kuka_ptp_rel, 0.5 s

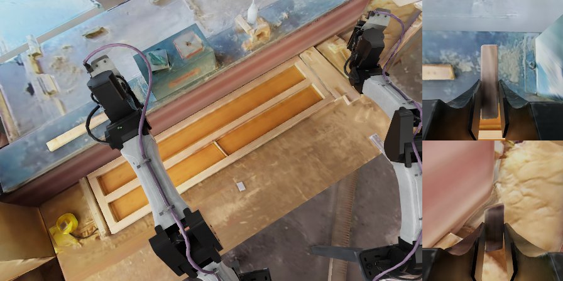R joints -5 159 127 24 24 2, 719 -366 74, 86 -49 -13, -50 -87 2, 23. L joints 20 118 112 -28 0 0, 541 430 229, 78 29 -56, 35 -94 0, 21. Camera 135 205 899, 34 1 -94, -18 -98 -8

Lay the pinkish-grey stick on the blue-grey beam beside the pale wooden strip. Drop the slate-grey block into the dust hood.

R: PTP_REL {A1 -1.41, A2 3.58, A3 6.82, A4 -3.17, A5 -1.46, A6 -0.18}
R: GRIP(0.0)
L: PTP_REL {A1 0.43, A2 2.39, A3 0.75, A4 1.55, A5 0.31, A6 0.20}
L: GRIP(0.0)
